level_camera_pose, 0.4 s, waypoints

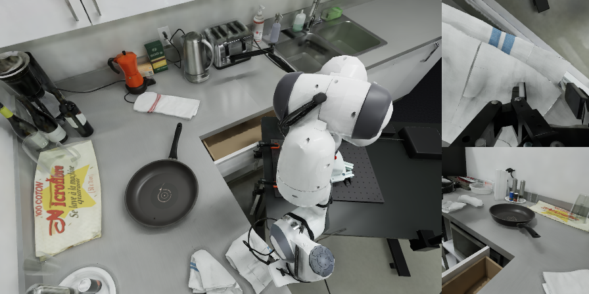R 212 974 106, -11 99 6, 90 12 -42, 45. Camera 1218, 0 83 56, 100 0 0
R553744277489599506590512458045

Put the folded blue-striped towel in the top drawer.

R555744278489599506590512458045
